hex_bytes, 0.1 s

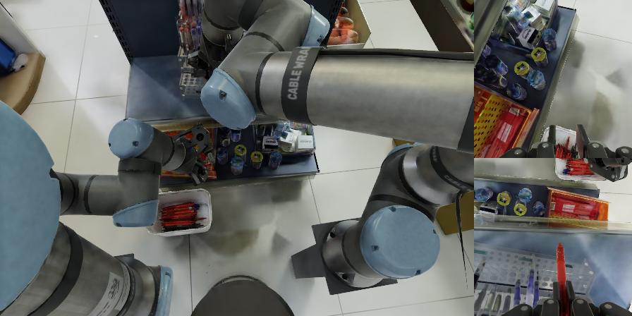R -56 510 460, -18 95 24, -97 -13 -19, 9. L -94 711 299, 32 92 21, 41 6 -91, 24. Camera 1250, 0 91 42, 100 0 0

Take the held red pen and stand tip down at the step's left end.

76E83B8218487ED812FFF6ED80F84C7D677885BB91
